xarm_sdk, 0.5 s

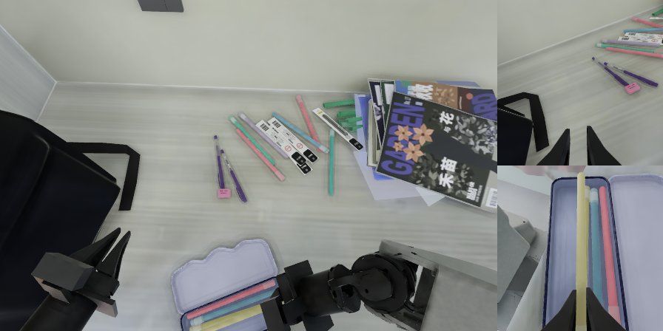R 259 1 49, -27 66 -70, 93 37 -2, 8. L 349 241 159, 90 -20 -39, -29 -93 -21, 14. Camera 304 37 550, 41 3 -91, 6 -100 -1
right.set_servo_cartesian([259.0, 1.3, 49.0, -178.8, -45.2, 110.7])
right.set_gripper_position(77)
left.set_servo_cartesian([349.0, 240.9, 158.6, -152.0, -63.7, -42.9])
left.set_gripper_position(132)

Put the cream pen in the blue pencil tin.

right.set_servo_cartesian([250.0, 4.7, 30.3, -178.9, -45.2, 111.9])
right.set_gripper_position(0)
left.set_servo_cartesian([349.1, 241.0, 158.7, -152.1, -63.5, -42.9])
left.set_gripper_position(128)
